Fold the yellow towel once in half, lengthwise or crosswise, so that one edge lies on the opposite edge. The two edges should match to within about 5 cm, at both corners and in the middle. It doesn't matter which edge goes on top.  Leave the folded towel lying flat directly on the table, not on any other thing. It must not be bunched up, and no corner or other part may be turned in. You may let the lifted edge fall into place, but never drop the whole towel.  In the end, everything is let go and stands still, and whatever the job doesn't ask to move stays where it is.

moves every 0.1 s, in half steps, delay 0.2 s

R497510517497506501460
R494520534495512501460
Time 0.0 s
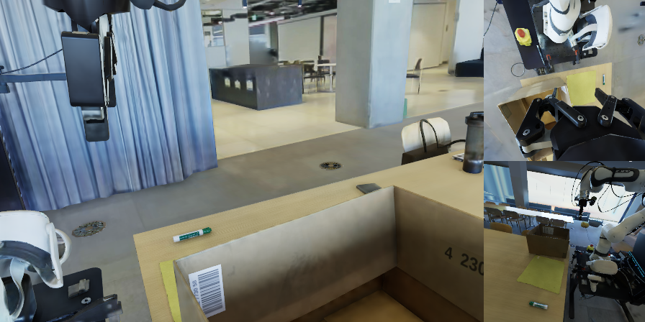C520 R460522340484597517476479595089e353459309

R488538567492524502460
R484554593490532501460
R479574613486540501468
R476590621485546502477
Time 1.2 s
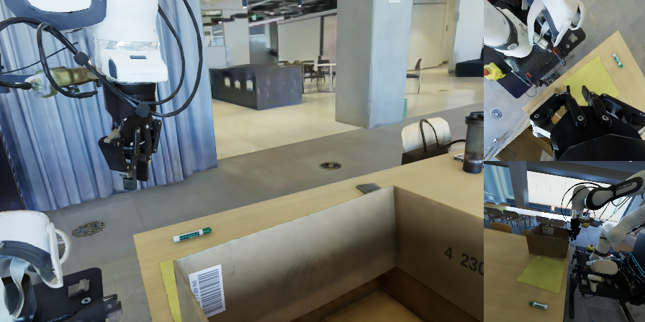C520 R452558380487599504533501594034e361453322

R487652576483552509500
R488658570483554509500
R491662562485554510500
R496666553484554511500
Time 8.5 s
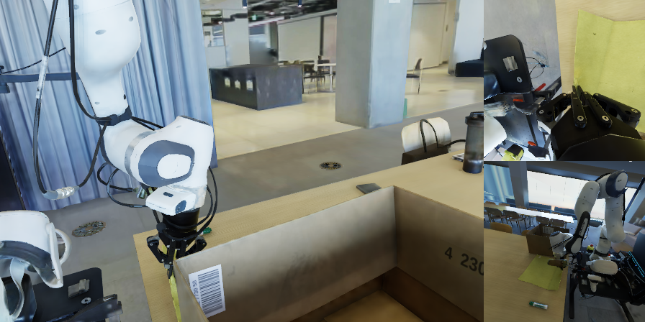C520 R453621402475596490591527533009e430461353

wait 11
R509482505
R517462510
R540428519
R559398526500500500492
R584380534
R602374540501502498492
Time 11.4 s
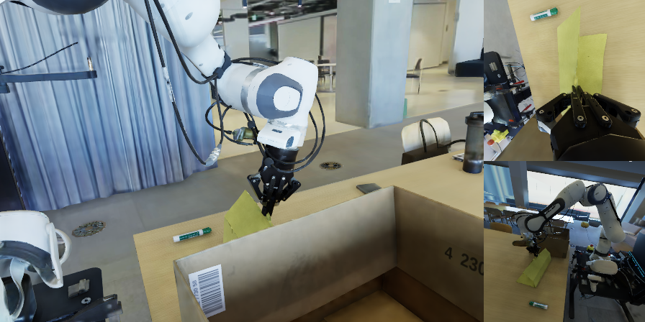C520 R510599425475597494592526529009e447478359

R582626535
R570610528495500497492
R554582519495498497492
R539566512495498497492
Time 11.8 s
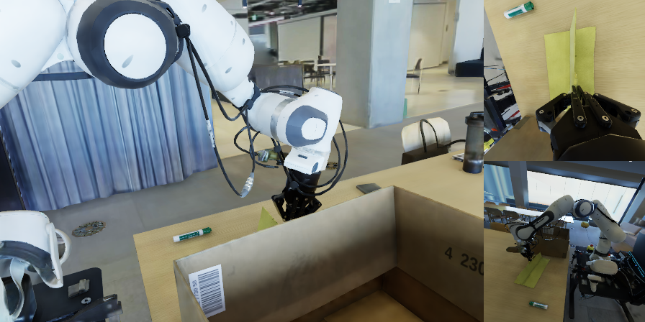C520 R523617432473596495592527528008e457499366

R531544507495498497492
R526526504495498497492
R523518500496498495492
R522518499496498495492
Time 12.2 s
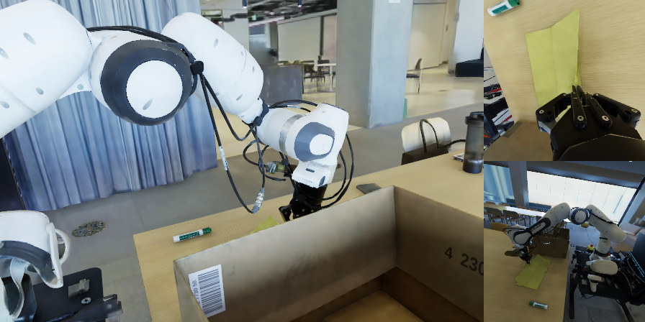C520 R526624434472596494592528528009e460508369

R519518495496498495492
R519518495496498495492
R515518495496498495492
R512512496
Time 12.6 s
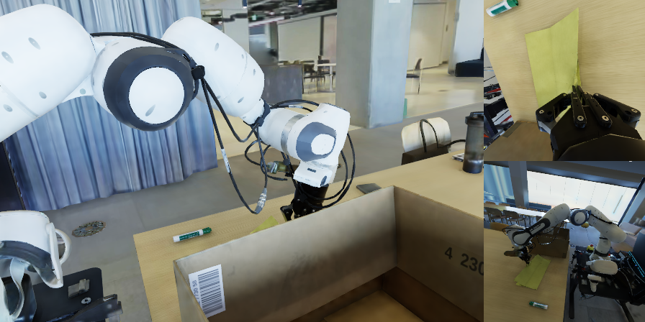C520 R527624434473596494592528528009e460511369

R507506497
hold
R500492500
R497490501
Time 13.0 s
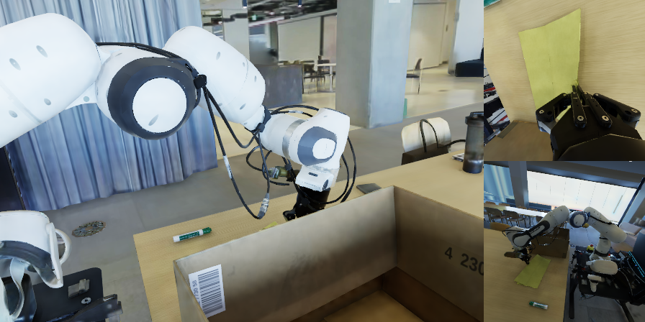C520 R529627434474596492592527528008e460513370

R497492501
R496492500
R494494499
R494494499
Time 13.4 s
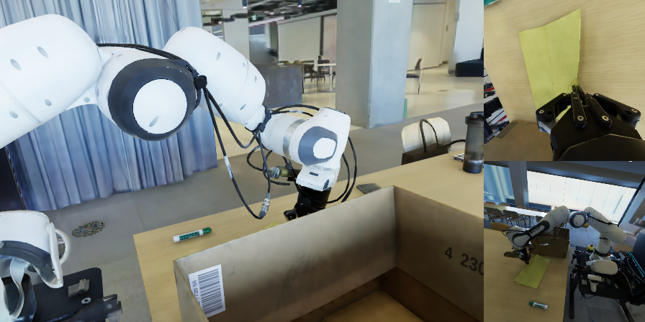C520 R529627434475597493592526528008e460513370

R494494499
R494494499
R494494499
R494496499
R495498497
R495500497
R495500497
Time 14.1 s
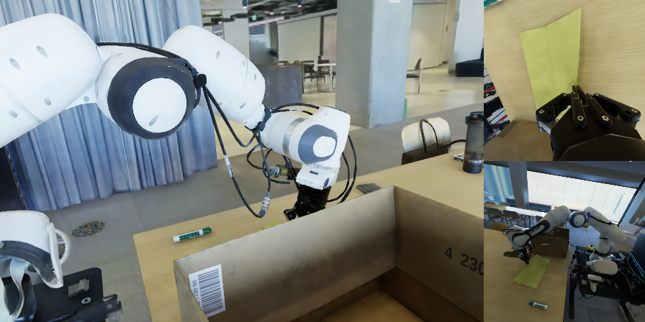C520 R529626434475596492592526529008e460513370

R497500498
hold
hold
hold
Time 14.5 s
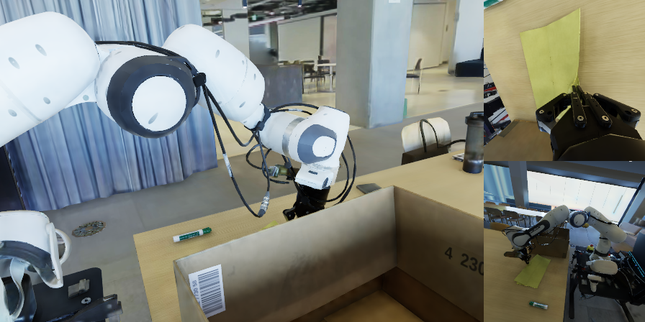C520 R528626434474596492592527528008e460513370

hold
hold
R502500501501500498540
R502498501501500498540
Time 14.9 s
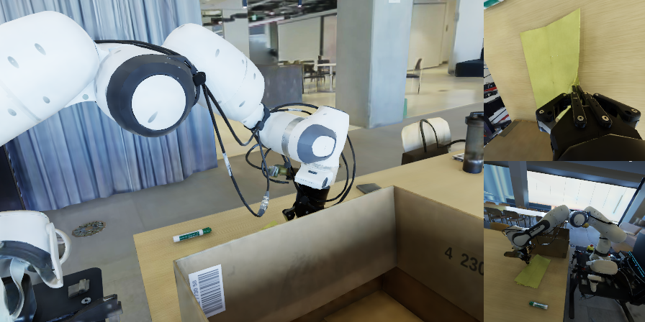C520 R528626434474596492592527528008e460512370

R500490500501500498540
R500482500501500498540
R496462500501500498532
R491446499501500498523
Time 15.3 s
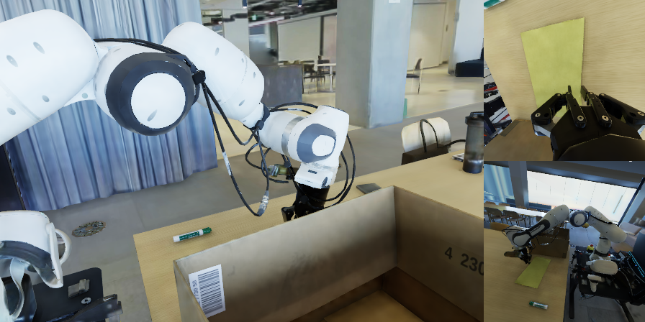C520 R528625433474596492592527528033e460511370

R486422496502500501514
R480406495502500501505
R476402490
R471406487
